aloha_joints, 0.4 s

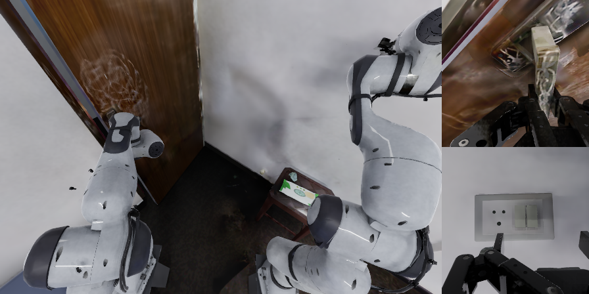R joints -26 -9 4 -80 -16 135 14, 593 -620 834, 75 -51 -42, 56 83 0, 87. L joints 50 -36 -43 -145 79 159 14, 543 457 435, 66 69 -28, 61 -28 74, 19. Camera -92 -47 1074, 64 2 -77, 8 -100 3
[0.881, -0.635, -0.747, -2.531, 1.387, 2.773, 0.247, 0.21, -0.453, -0.149, 0.073, -1.392, -0.272, 2.354, 0.252, 1.00]

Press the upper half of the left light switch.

[1.026, -0.483, -0.706, -2.411, 1.810, 2.911, -0.007, 0.00, -0.453, -0.149, 0.073, -1.393, -0.272, 2.354, 0.252, 1.00]
